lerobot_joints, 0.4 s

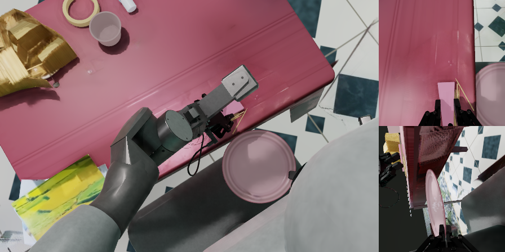R joints -10 12 -38 -6 82 0 80, 84 -148 -44, 63 71 -32, -24 -22 -95, 2. L joints -27 17 83 -72 -12 24 -22, 268 -93 19, 2 -57 -82, -100 -3 0, 21. Camera 118 89 1017, 16 -10 -98, -54 -84 0
{"right_j1.pos": -10.1, "right_j2.pos": 12.4, "right_j3.pos": -38.0, "right_j4.pos": -6.0, "right_j5.pos": 82.3, "right_j6.pos": -0.1, "right_j7.pos": 79.6, "right_grip.pos": 2, "left_j1.pos": -27.5, "left_j2.pos": 16.9, "left_j3.pos": 82.9, "left_j4.pos": -71.7, "left_j5.pos": -11.6, "left_j6.pos": 24.3, "left_j7.pos": -22.2, "left_grip.pos": 31}

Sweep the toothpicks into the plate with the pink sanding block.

{"right_j1.pos": -10.1, "right_j2.pos": 12.4, "right_j3.pos": -38.0, "right_j4.pos": -6.0, "right_j5.pos": 82.3, "right_j6.pos": -0.1, "right_j7.pos": 79.6, "right_grip.pos": 0, "left_j1.pos": -24.8, "left_j2.pos": 18.2, "left_j3.pos": 83.6, "left_j4.pos": -75.5, "left_j5.pos": -11.0, "left_j6.pos": 26.2, "left_j7.pos": -19.4, "left_grip.pos": 15}
